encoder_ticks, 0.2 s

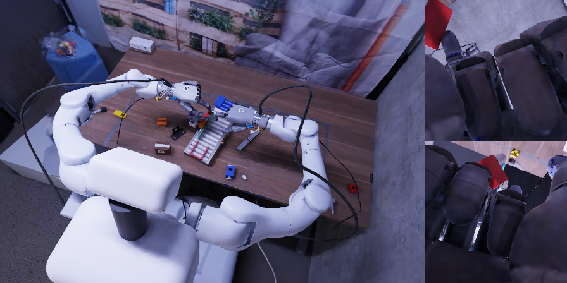R joints -11 -53 -47 -79 -39 70 -9, 474 -41 235, 2 56 -83, -42 -75 -51, 35, tips -51 -142 240, -48 -187 241, -19 -135 144, 4 -133 146, 21 -137 140. L joints -12 51 84 -72 53 -51 52, 513 37 231, 24 -58 -78, 34 -70 63, 21, tips -79 151 215, -79 182 216, -35 142 113, -14 142 110, 7 145 107. Camera -170 -242 1221, 48 18 -86, 34 -94 0
1924,1450,1512,1154,1609,2841,1947,35,-51,-142,240,-48,-187,241,-19,-135,144,4,-133,146,21,-137,140,1915,2626,3007,1230,2647,1464,2638,21,-79,151,215,-79,182,216,-35,142,113,-14,142,110,7,145,107

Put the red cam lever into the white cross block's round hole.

1994,1531,1459,1342,1629,2937,1920,33,-51,-142,240,-48,-187,241,-19,-135,144,4,-133,146,21,-137,140,1915,2626,3007,1230,2647,1464,2638,0,-79,151,215,-79,182,216,-35,142,114,-14,142,110,7,145,107
